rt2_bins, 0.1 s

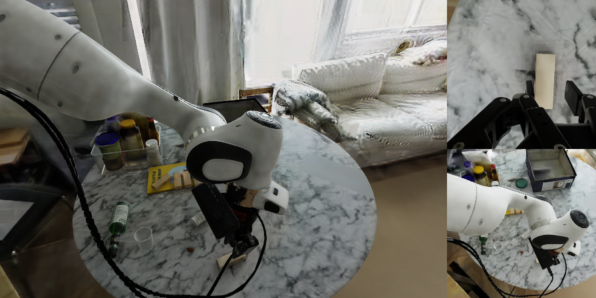R 520 -364 60, -19 9 -98, 47 89 -1, 40. Camera 230 -571 602, 65 51 -57, 60 -80 -2

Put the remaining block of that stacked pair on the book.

0 128 128 128 128 128 128 139
